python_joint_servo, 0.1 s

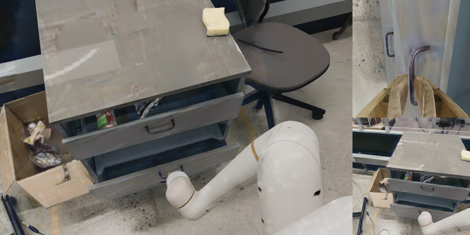R joints -16 46 55 121 -105 55 30, 510 -140 -391, 57 -11 -81, 80 -15 58, 8. Camera 171 29 682, 45 -24 -86, -47 -88 0
arm.servo_j([-0.277, 0.796, 0.951, 2.109, -1.839, 0.953, 0.519])
arm.gripper.move(0.008)

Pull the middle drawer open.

arm.servo_j([-0.338, 0.792, 1.077, 2.250, -1.853, 1.048, 0.607])
arm.gripper.move(0.000)
